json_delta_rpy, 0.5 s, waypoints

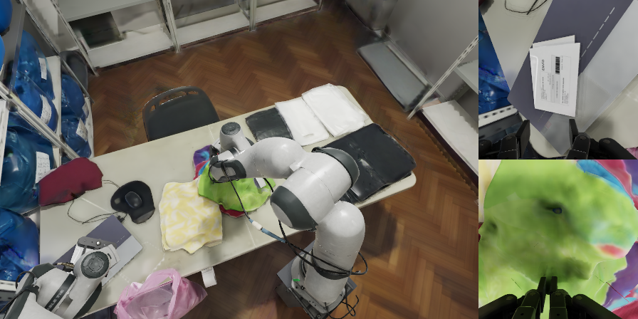R 523 -327 112, 0 1 -100, 83 -56 -1, 10. L 517 362 165, 37 38 -85, -60 -60 -53, 50. Camera 65 -8 1217, 39 -31 -87, -62 -79 0

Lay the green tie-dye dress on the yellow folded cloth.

{"right": {"position": {"x": -0.3, "y": 2.6, "z": 116.3}, "rotation": {"roll": -0.6, "pitch": -0.3, "yaw": -0.8}, "grip": 0.00}, "left": {"position": {"x": 0.0, "y": -0.1, "z": 0.0}}}
